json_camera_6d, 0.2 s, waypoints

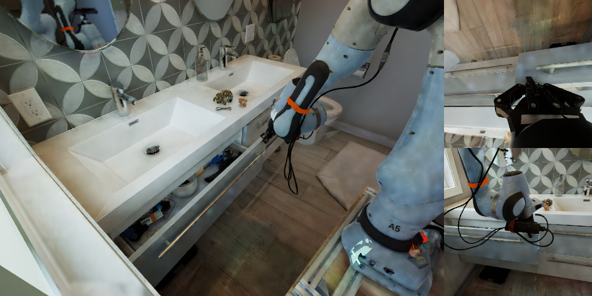R 200 -34 978, -17 51 84, -75 49 -45, 0. Camera 524, 0 -77 -64
{"arm": {"position": [0.200, -0.034, 0.978], "rotation": [0.640, 0.707, -0.303, -0.750, 0.487, -0.448], "gripper": 0.000}}

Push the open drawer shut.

{"arm": {"position": [0.146, -0.055, 1.024], "rotation": [0.608, 0.765, -0.211, -0.760, 0.484, -0.434], "gripper": 0.000}}
